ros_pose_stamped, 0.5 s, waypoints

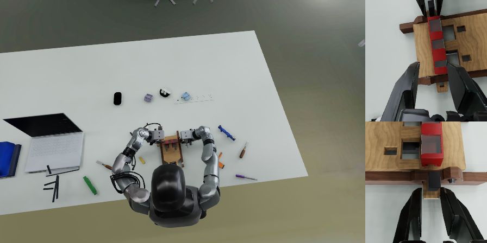R 328 -55 20, -6 70 -71, 100 8 0, 20. L 326 63 86, 3 -61 -79, -99 8 -9, 33. Camera 24 -35 1083, 38 -3 -93, -7 -100 0
right_pose: {position: {x: 0.3276, y: -0.0550, z: 0.0199}, orientation: {x: -0.626, y: -0.681, z: -0.256, w: 0.280}}
right_gripper: {position: 0.0198}
left_pose: {position: {x: 0.3262, y: 0.0633, z: 0.0863}, orientation: {x: 0.632, y: -0.705, z: 0.249, w: 0.203}}
left_gripper: {position: 0.0329}

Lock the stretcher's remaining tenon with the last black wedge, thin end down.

right_pose: {position: {x: 0.3282, y: -0.0577, z: 0.0199}, orientation: {x: -0.629, y: -0.678, z: -0.257, w: 0.279}}
right_gripper: {position: 0.0000}
left_pose: {position: {x: 0.3481, y: 0.1518, z: 0.0874}, orientation: {x: 0.499, y: -0.860, z: 0.104, w: 0.000}}
left_gripper: {position: 0.0344}
